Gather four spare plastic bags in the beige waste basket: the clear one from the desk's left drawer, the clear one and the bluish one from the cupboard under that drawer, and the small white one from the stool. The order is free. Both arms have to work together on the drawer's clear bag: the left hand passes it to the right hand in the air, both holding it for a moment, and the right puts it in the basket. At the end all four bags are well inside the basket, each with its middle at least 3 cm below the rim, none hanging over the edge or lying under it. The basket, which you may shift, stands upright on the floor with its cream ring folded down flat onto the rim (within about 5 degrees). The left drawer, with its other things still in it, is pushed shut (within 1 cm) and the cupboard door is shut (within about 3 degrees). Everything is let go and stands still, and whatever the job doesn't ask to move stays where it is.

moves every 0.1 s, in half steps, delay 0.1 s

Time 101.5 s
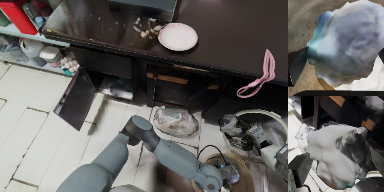C561 R589662304469558576579472554080e637615159 L612744260558581509529490405093e491673299

L501514502
L500512500e500500500
L500512500
L499514498
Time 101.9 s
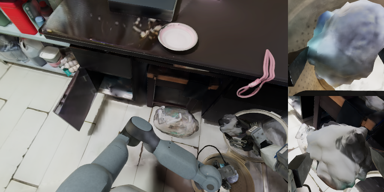C561 R589662304469558576579472554080e637615159 L612747260558581509528490405093e490674298

L499512498e500500500
L500512500
L500514500e500500500
L501512502e500500500
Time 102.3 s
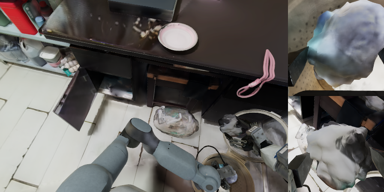C561 R589662304469558576579472554080e637615159 L612749260558581509528490405093e490675297

L500512500
L499514498
L499512498
L499512498
